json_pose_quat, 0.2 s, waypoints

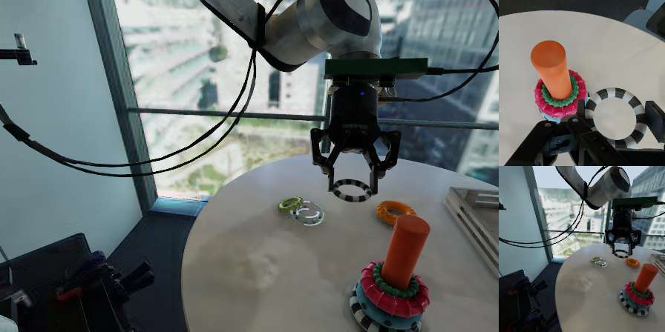R 559 -243 198, -50 -44 -75, -64 77 -3, 60. Camera 204 -434 436, 54 70 -47, 79 -62 -1
{"arm": {"position": [0.559, -0.243, 0.198], "rotation": [0.330, 0.315, -0.880, 0.134], "gripper": 0.060}}

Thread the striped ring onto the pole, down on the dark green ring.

{"arm": {"position": [0.557, -0.279, 0.227], "rotation": [0.339, 0.323, -0.874, 0.126], "gripper": 0.020}}
